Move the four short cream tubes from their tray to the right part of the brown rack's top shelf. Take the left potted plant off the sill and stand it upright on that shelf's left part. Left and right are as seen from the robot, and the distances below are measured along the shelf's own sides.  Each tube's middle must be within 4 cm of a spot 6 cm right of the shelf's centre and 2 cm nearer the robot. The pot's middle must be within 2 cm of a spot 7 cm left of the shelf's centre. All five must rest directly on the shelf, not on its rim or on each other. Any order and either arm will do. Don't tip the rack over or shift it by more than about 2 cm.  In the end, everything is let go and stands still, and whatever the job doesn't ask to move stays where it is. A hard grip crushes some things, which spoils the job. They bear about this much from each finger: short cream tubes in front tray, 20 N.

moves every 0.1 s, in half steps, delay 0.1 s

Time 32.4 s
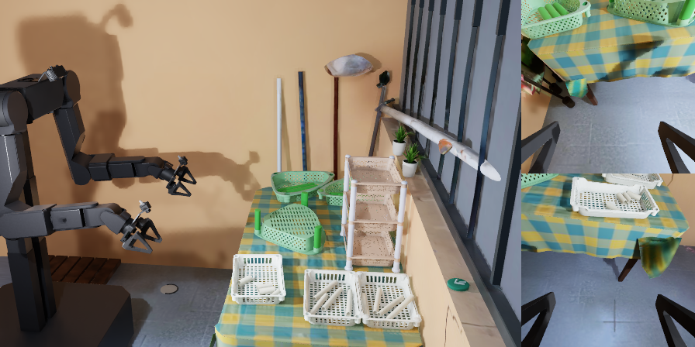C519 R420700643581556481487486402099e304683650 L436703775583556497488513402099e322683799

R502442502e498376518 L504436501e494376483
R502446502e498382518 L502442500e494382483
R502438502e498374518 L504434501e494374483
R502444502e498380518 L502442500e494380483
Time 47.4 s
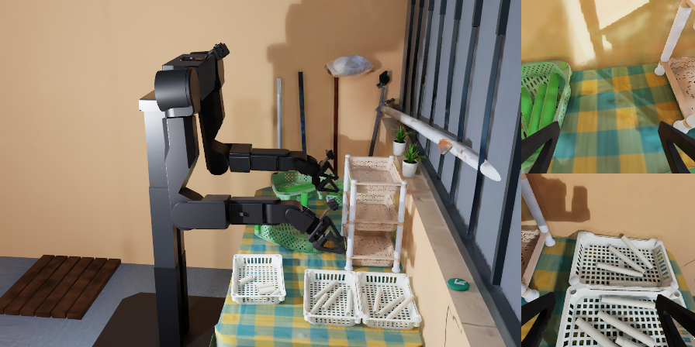C519 R566686614582555482487486402099e448663623 L582688746584554497488514402099e466663768

B511499500
B506499500
hold
hold
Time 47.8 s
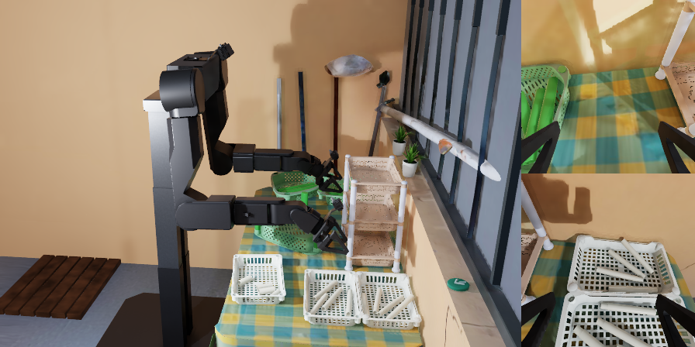C519 R568686614582555482487486402099e450663622 L584688746584554497488514402099e468663768

hold
R474504505499492508494
R447508509498484516494
R418512508496478519488
R408514504495476521492
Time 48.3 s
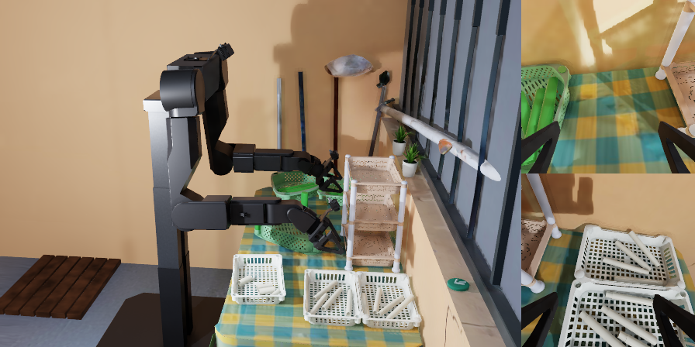C519 R560689616577563489498485401089e445661619 L584688746584554497488514402099e468663768

R409510512495474523487
R411506517495472523492
R414506519495472523487
R409512518495472523492
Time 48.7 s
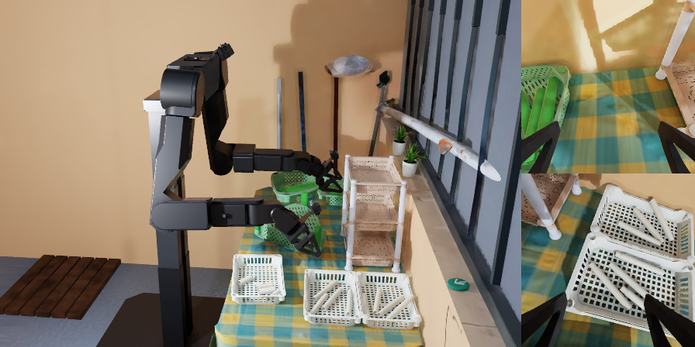C519 R541692619566575500518484403072e432657610 L584688746584554497488514402099e468663768

R408512520497470523487
R406514518497470525492
R407512516495472525487
R409512518495472525492
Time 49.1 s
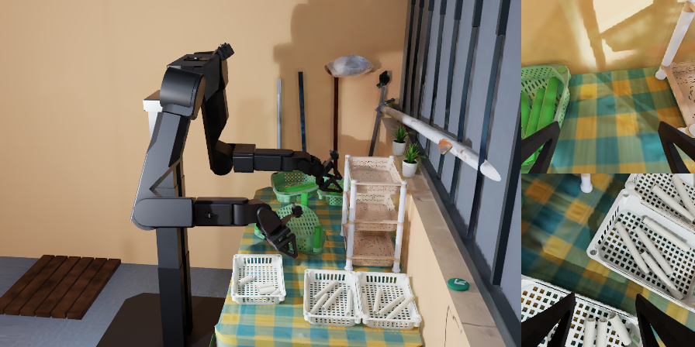C519 R521697622548587510541488410053e422650601 L584688746584554497488514402099e468663768

R408514522497470525487
R406516520497472525492
R409514518497474525488
R414512521499474522493
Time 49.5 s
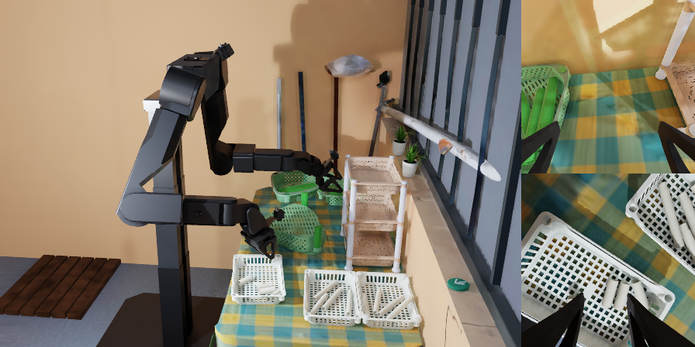C519 R505700625532593515557494418039e416644595 L584688746584554497488514402099e468663768

R428510517498478518491
R433508515498480518495
R461504511499488510500
R484498504501494504500
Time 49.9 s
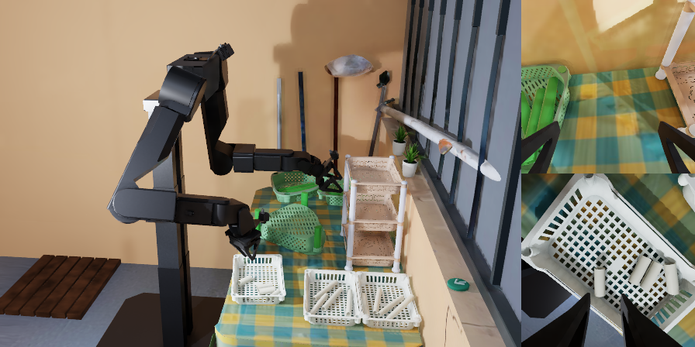C519 R494702627520596517566499425030e413640592 L584688746584554497488514402099e468663768

R494498503
R494496503
R496498502
R496498502
R496496502
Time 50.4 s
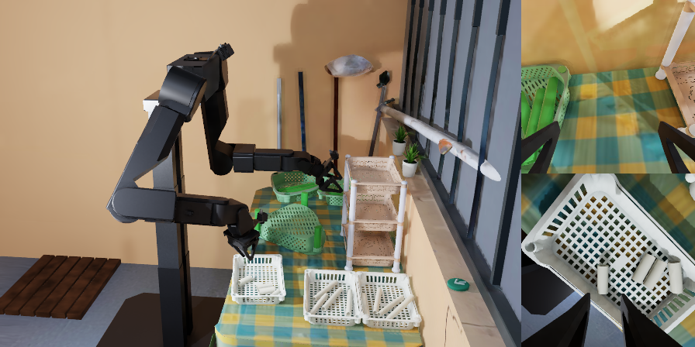C519 R494702627520597517567500426030e413639591 L584688746584554497488514402099e468663768

R498496502
hold
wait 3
R504502499498500498500e498510514
R514510498494500499500e494534549
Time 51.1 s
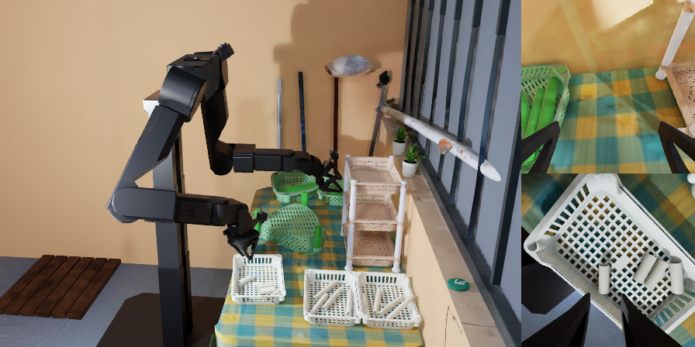C519 R493702628519597518569500427030e413642594 L584688746584554497488514402099e468663768

R524522495490502501500e492566598
R524534501494508503500e498584639
R516540502495512507500e507578650
R499540504496512513500e511558632
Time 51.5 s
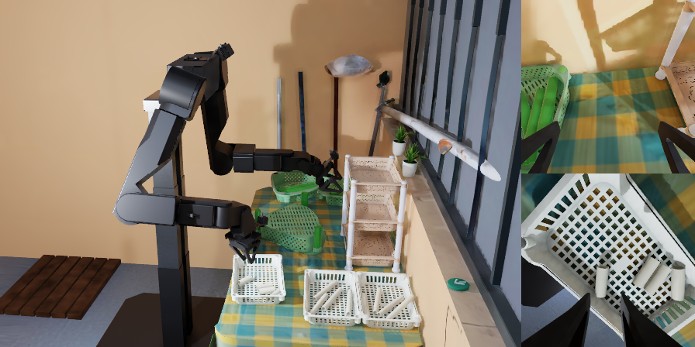C519 R494709628513599509571497430030e412652613 L584688746584554497488514402099e468663768

R493530509501510510500e512534591
R500514502502508504500e508514543
R501506492498506502500
R503502492
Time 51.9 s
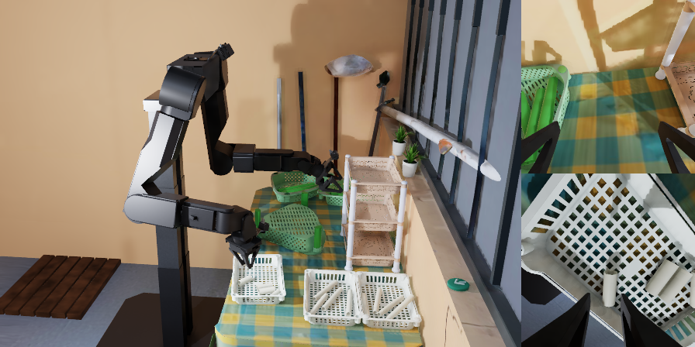C519 R493711630511599510570500428030e413657624 L584688746584554497488514402099e468663768

R505500491
R505500493
R505500493
R503502496
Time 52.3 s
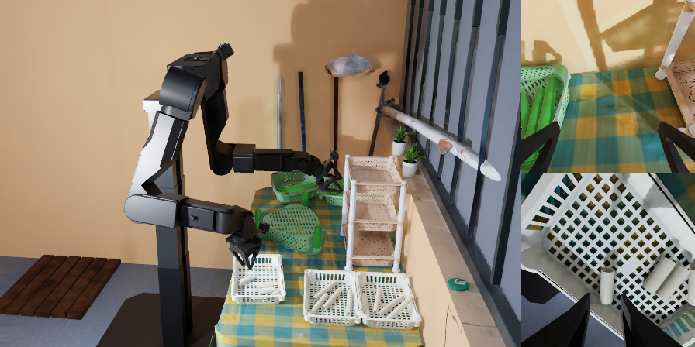C519 R493711629511599509569499428030e413657624 L584688746584554497488514402099e468663768

hold
hold
hold
hold
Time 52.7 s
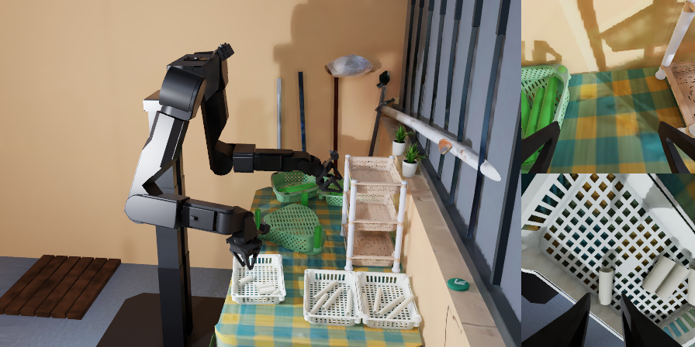C519 R493712629510599509568499427030e414657625 L584688746584554497488514402099e468663768

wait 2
R501514504500502500506
R503530508500504500506
R502536512
R499534510
R499528510
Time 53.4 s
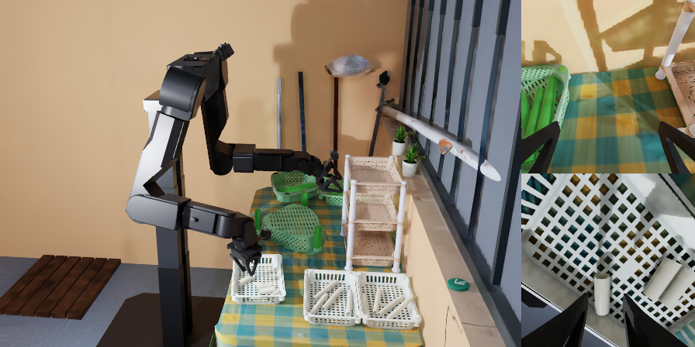C519 R494718628511599508566499425034e415658626 L584688746584554497488514402099e468663768

R495524509
R497518506
R497514504
R499510504
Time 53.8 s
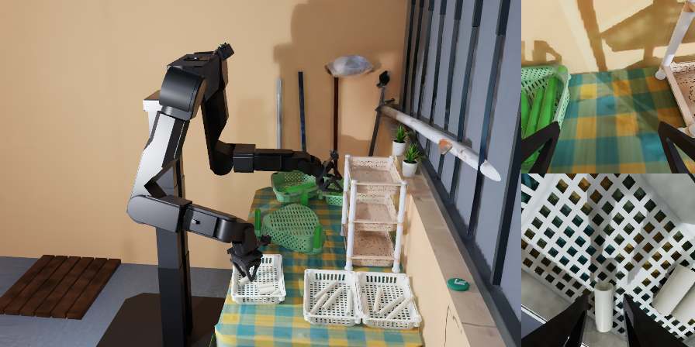C519 R494722629511599509566499425034e415658626 L584688746584554497488514402099e468663768

R499508504
R498504502
R498502500
R500500500500496500495
